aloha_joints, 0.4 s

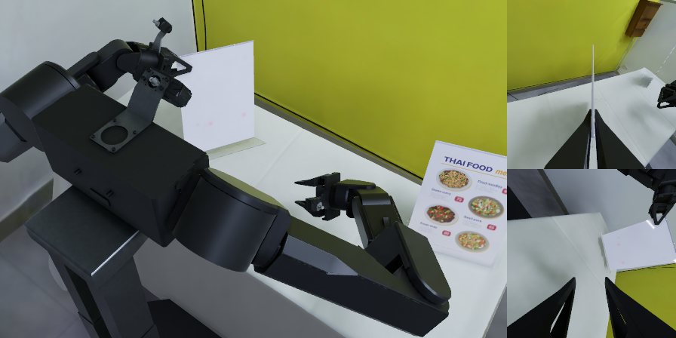R joints -39 44 65 -86 34 25 -51, 374 -108 142, -12 91 -39, 49 40 77, 43. L joints 4 -46 -2 116 62 0 -50, 425 272 298, 75 -47 -46, -43 -88 19, 4. Camera -344 -506 1153, 53 39 -75, 60 -80 0
[0.077, -0.799, -0.030, 2.032, 1.086, 0.003, -0.866, 0.04, -0.685, 0.762, 1.138, -1.509, 0.597, 0.430, -0.897, 0.43]

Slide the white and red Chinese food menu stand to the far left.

[0.147, -0.720, -0.125, 2.103, 0.762, 0.289, -0.963, 0.00, -0.682, 0.770, 1.131, -1.517, 0.594, 0.424, -0.899, 0.43]
